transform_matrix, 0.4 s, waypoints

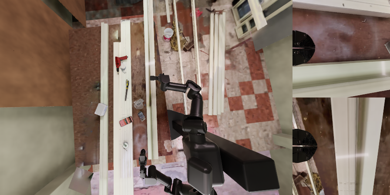R 115 -740 95, -4 -36 -93, -9 -93 37, 0. L 412 102 103, -5 -34 -94, -99 10 1, 0. Camera 318 -407 1231, -1 -8 -100, -99 12 0
right matrix: 0.995 -0.090 -0.038 0.115 -0.097 -0.926 -0.364 -0.740 -0.002 0.366 -0.931 0.095; gripper: 0.000
left matrix: -0.091 -0.995 -0.046 0.412 -0.935 0.102 -0.340 0.102 0.343 0.012 -0.939 0.103; gripper: 0.000

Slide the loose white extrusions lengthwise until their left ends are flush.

right matrix: 0.995 -0.089 -0.037 0.115 -0.096 -0.926 -0.366 -0.740 -0.001 0.368 -0.930 0.103
left matrix: -0.090 -0.996 -0.026 0.419 -0.937 0.093 -0.338 0.104 0.339 -0.006 -0.941 0.109
